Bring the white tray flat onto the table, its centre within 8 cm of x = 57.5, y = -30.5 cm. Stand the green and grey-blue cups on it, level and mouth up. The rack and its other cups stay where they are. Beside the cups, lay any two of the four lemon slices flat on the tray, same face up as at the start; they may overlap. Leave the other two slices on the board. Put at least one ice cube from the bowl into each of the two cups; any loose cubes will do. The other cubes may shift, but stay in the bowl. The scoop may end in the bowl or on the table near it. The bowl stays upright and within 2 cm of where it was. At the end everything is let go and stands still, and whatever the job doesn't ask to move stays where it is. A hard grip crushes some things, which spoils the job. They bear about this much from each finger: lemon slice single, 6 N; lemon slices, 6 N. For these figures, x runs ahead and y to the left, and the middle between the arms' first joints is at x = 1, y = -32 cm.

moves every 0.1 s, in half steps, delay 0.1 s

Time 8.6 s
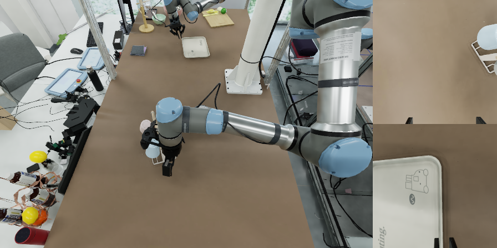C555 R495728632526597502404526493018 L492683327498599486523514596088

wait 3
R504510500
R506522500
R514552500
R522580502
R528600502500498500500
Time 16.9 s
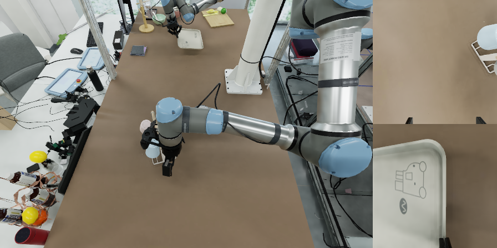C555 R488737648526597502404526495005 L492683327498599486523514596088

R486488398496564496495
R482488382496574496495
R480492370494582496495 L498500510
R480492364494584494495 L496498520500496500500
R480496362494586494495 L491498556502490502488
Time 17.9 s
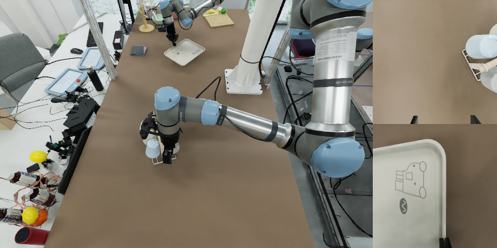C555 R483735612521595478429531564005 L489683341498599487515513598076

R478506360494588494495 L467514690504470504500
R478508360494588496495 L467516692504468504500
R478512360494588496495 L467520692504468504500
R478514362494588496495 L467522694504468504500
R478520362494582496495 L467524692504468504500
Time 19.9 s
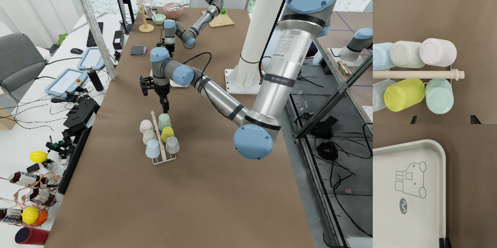C555 R475750564499593463505537593008 L476698415497600492470507595076

R500498498500500500507
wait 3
R500486504 L500514496
R500472510 L498528494500500498500
R502438512496500502500 L494562488
R504408518492502504500 L492592482502500496500
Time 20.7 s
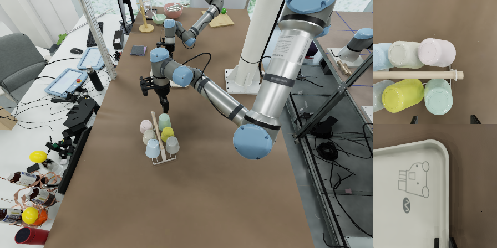C555 R475748563499593463505537593018 L476699415497600492470507595076

R510372496480504510540 L492608482
R518346474468506516540 L494612482
R525324446454508519540 L498596486
R529310426444508521540 L500578488
R531302414438508519540 L500554492
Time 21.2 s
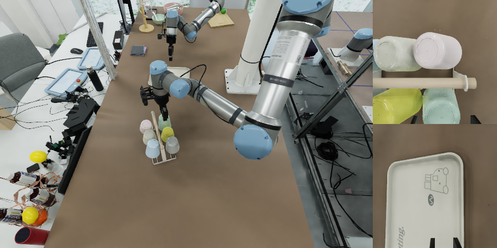C555 R477729560493587452504548587035 L474714413498600493471506595076

R533298406434508519540 L502536494
R535294405430506515531 L502520494500500498460
R535294403428504513530 L502512496500500498460
R538294401426500509524 L502506496500500500460
R540294401424498505511 L502502498
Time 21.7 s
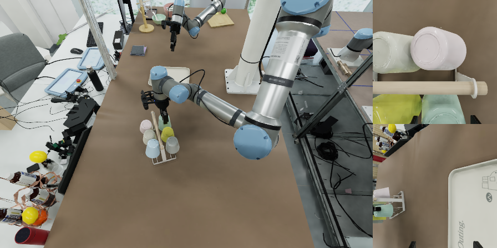C555 R482699546483565426501576565081 L474719412499600493471506595073

R542292397422494501500 L502488500500500500460
R542292399422490499500 L502474500500500500460
R540296401422486497500 L502440502500500500460
R539296403424482495500 L500408504500500500460
R535320415432482495500 L500378506
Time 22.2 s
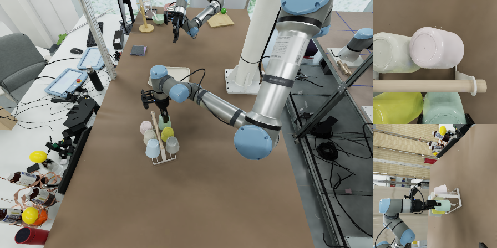C555 R487667530485530406499595530088 L475717412499600493471506595061

R531342424442482493500 L500358510
R523388448458486495500 L500370510
R517426466472490496500 L500388508
R508458480484494498500 L500422506
R504480490492496500500 L500450504
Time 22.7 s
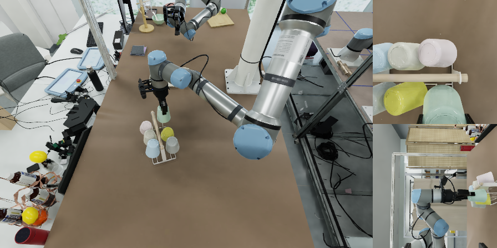C555 R492645520493503400500600503088 L475699414499600493471507595061

R502490496 L498470502
L498482502
L498490500
hold
hold
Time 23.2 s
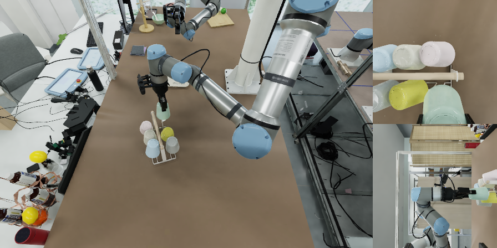C555 R492643519495500400500600500088 L475694414499600493471506595061

L500504500
L500506500
L500506500
L500506500
L502506498
L502504498
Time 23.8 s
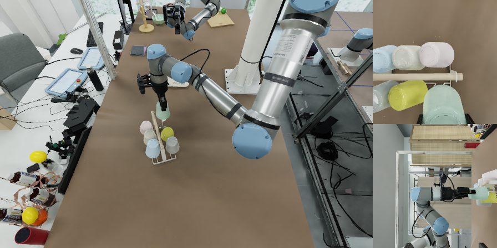C555 R492644519495500400500600500088 L475694414499600493471506595061

hold
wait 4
L502490506502504502490
L502480512506508506490
L505462536514522516490
L507446556524536526490
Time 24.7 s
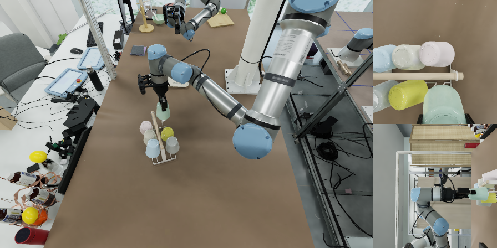C555 R492644519495500400500600500088 L475693414498600494472505596061

L511434580533550539490
L515428598539562547490
L518424612545570553490
L520422620547574557490
L522420624549576559490
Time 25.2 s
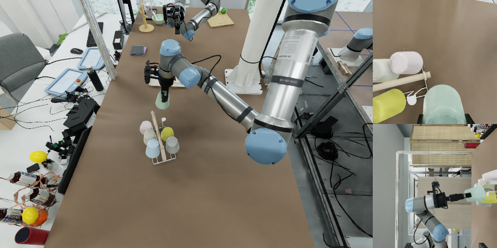C555 R492644519495500400500600500088 L476685426480597514499486599061

L524418624551576559490
L526418624551576559490
L526420622553574559490
L528420622553574559490
L528420622553574561490
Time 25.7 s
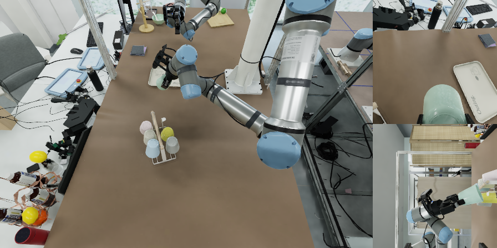C555 R492643519495500400500600500088 L479673445464579549543467584061

L530420620555572561490
L530418622555572561490
L530418620557572561490
L530418620557570561490
L530418618559570561490
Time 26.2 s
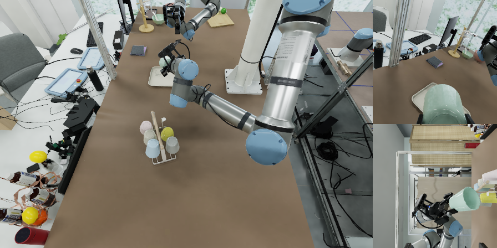C555 R492643519495500400500600500088 L483661464469549581580468550061

L530418618559568561490
L530422614559566559490
L530424610559564557490
L527436592549554547490
L521448574539544539490
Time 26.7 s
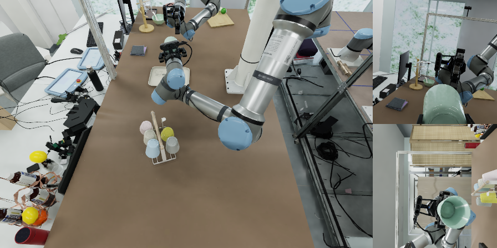C555 R492643519495500400500600500088 L487649481491515598598486511061

L515464550528528526490
L510478530516518516490
L506488518510510508490
L504494510504504504490
L502496506
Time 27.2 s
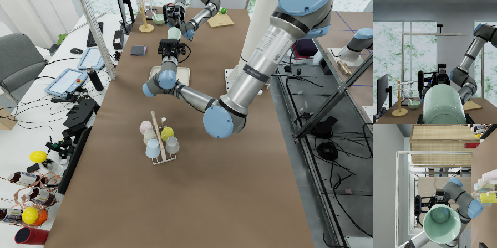C555 R492643519495500400500600500088 L489644489505501600600499495061

L502498504
hold
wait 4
R498500486
R494500474
R491500442502502500500
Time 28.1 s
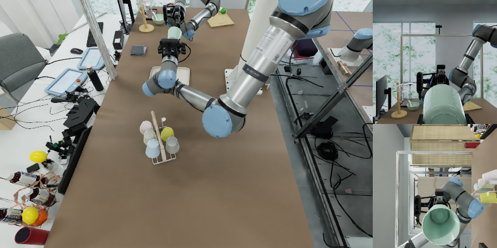C555 R492644519495500400500600500088 L489643490505500600600500495061

R485496412502504500500
R486496394
R486496386
R488496396
R489498410
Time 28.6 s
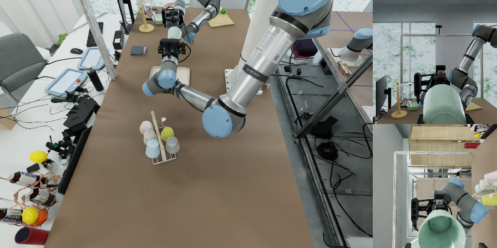C555 R490644506493501400500600501088 L489643490505500600600500495061

R493498434
R495498454
R496498472
R498498482
R498496490500502500460
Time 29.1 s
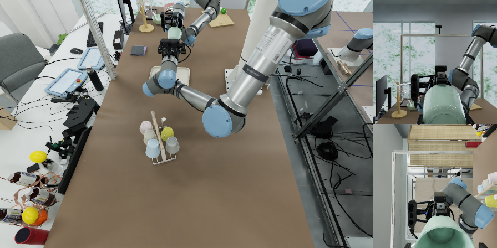C555 R489644497493501400500600501088 L489644489505500600600500495061

R498496494500502500460
R498496496500502500460
R500496496
R500498498500500500460 L500498500500500500521
R500498498500500500460 L500498500500500500521
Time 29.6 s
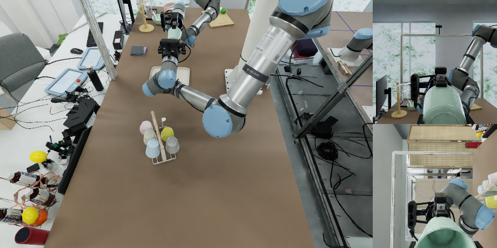C555 R489644496492501400500600501077 L489644489505500600600500495061

R500498500500500500460 L500500500500500500521
L500500500500500500521
L500500500500500500521
L500500500500500500507
hold
